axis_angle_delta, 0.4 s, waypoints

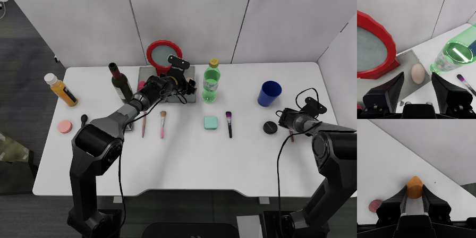R 363 -462 32, 21 -68 -70, -83 -51 24, 31. L 510 29 130, 60 -35 -72, -50 -87 0, 67. Camera 0 9 854, 43 5 -90, 2 -100 -5

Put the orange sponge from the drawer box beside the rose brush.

right position: 0.1 -0.4 -0.8; rotation: -0.22 -0.27 -0.94 0.6; gripper: 2.7
left position: 0.0 0.0 0.0
